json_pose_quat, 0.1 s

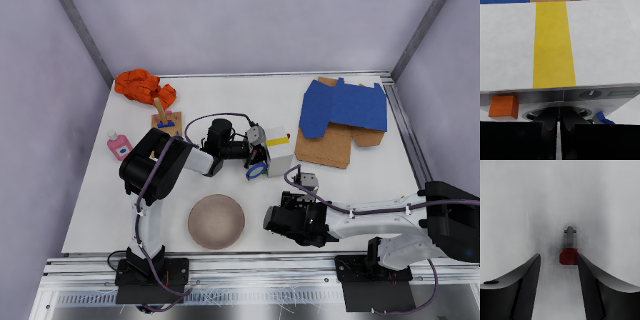R 158 -94 35, 72 -2 -70, -9 -99 -6, 40. L 339 -37 60, 13 -97 -23, -99 -13 0, 0. Camera -137 47 855, 50 1 -86, -1 -100 -2
{"right": {"position": [0.158, -0.094, 0.035], "rotation": [0.011, -0.920, 0.053, -0.389], "gripper": 0.040}, "left": {"position": [0.339, -0.037, 0.060], "rotation": [0.410, 0.590, -0.516, 0.466], "gripper": 0.000}}

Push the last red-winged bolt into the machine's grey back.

{"right": {"position": [0.157, -0.097, 0.026], "rotation": [-0.002, -0.925, 0.038, -0.378]}, "left": {"rotation": [0.411, 0.590, -0.516, 0.465]}}
